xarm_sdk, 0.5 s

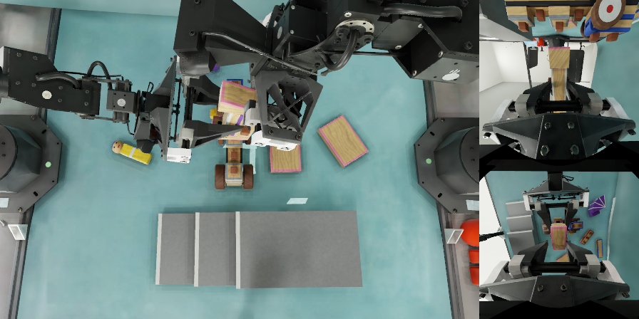R 30 -21 269, 2 27 -96, 100 -10 -1, 42. L 36 11 208, -4 -98 -21, 100 -4 -3, 31. Camera -131 8 668, 21 -1 -98, 0 -100 1
right.set_servo_cartesian([30.2, -21.4, 268.8, -179.3, -15.8, 84.3])
right.set_gripper_position(541)
left.set_servo_cartesian([35.9, 10.7, 208.4, -172.9, 78.0, 94.7])
left.set_gripper_position(397)

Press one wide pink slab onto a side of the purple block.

right.set_servo_cartesian([35.1, -56.1, 274.8, -178.3, -13.3, 78.4])
right.set_gripper_position(586)
left.set_servo_cartesian([32.8, 10.9, 205.3, -174.9, 77.7, 92.3])
left.set_gripper_position(0)
